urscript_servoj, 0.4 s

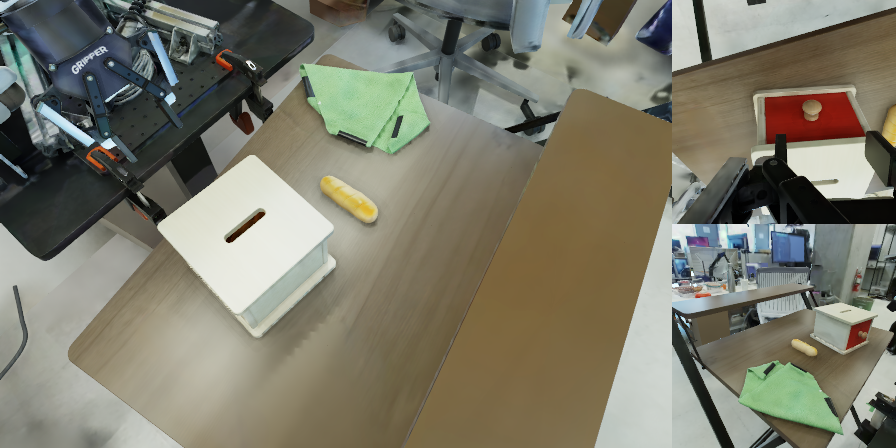R joints 33 1 -32 -154 93 178 -88, 437 -74 162, 42 3 -91, 5 100 6, 60. Camera 803 -166 558, -30 34 -89, 75 67 0
servoj([0.5718, 0.0242, -0.5585, -2.6845, 1.6222, 3.1094, -1.5359])
rq_move(82)

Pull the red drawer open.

servoj([0.7105, 0.1936, -0.7170, -2.5565, 2.3696, 3.0295, -2.2680])
rq_move(83)
